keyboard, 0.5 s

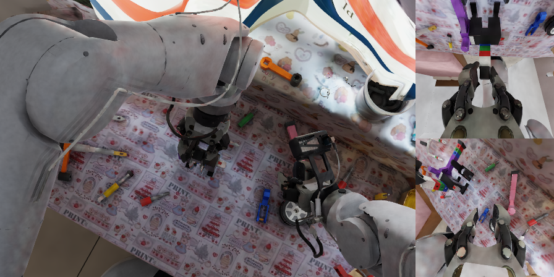R 159 895 136, -41 76 51, 91 30 29, 31. L -18 857 166, -19 87 -46, 93 0 -37, 22. Camera 1030, 0 97 23, 100 0 0

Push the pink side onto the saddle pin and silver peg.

R> d39 f8 w5 i14 q14 l1 z7 L> d26 f16 w8 q9 x22
